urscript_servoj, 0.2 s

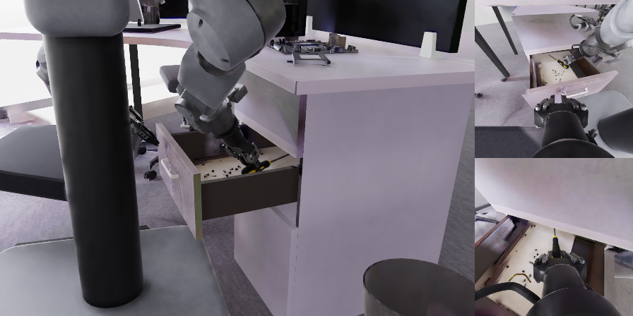R joints -27 84 -72 72 77 -7 48, 361 175 -285, 52 32 -79, 51 -86 -1, 27. L joints 79 -25 53 -106 -40 -33 -51, 114 261 -220, 70 -11 -71, -15 -99 0, 20. Camera 48 -789 150, 25 90 -37, 97 -26 1
servoj([-0.4795, 1.4709, -1.2606, 1.2516, 1.3398, -0.1217, 0.8420]) # right
rq_move(178) # right
servoj([1.3707, -0.4379, 0.9167, -1.8472, -0.6998, -0.5834, -0.8957]) # left
rq_move(198) # left

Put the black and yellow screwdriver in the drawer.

servoj([-0.4854, 1.4855, -1.2555, 1.2056, 1.3405, -0.1082, 0.8301]) # right
rq_move(255) # right
rq_move(195) # left
